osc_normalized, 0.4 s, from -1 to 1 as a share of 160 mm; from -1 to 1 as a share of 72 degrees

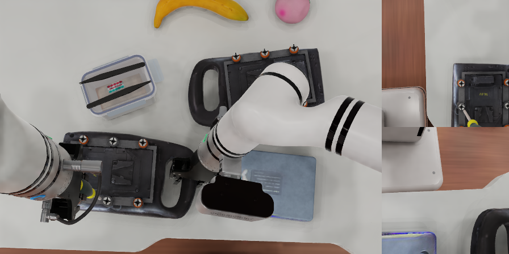R 258 65 43, -13 35 -93, 9 93 34, 34. L 212 187 261, 3 7 -100, 100 -4 3, 20. Camera 139 9 800, 27 7 -96, 2 -100 -7

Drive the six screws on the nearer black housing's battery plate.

[0.000, 0.000, 0.000, 0.000, 0.000, 0.000, 1.00, 0.009, 0.195, -0.063, -0.001, -0.010, 0.174, 1.00]
